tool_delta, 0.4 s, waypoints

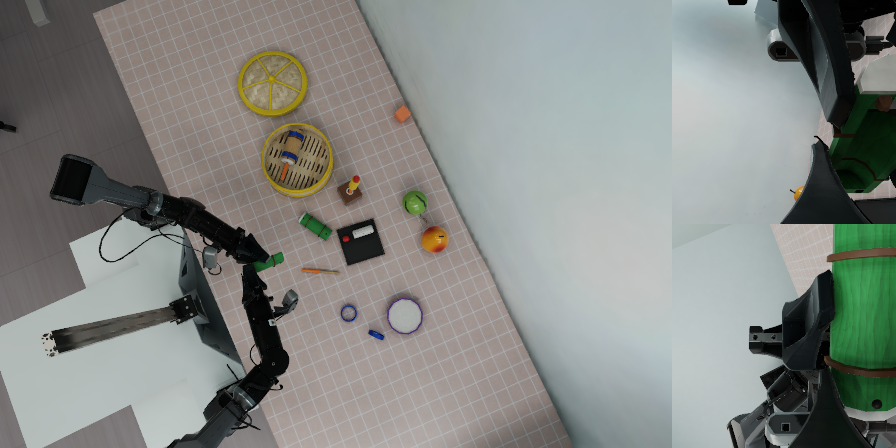R -210 943 -4, -36 28 89, -24 89 -38, 38. L -181 964 27, 84 0 -54, -24 90 -38, 38. Camera 1199, 0 99 12, 100 0 0

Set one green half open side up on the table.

R500500500500499501515 L501500499500500500494
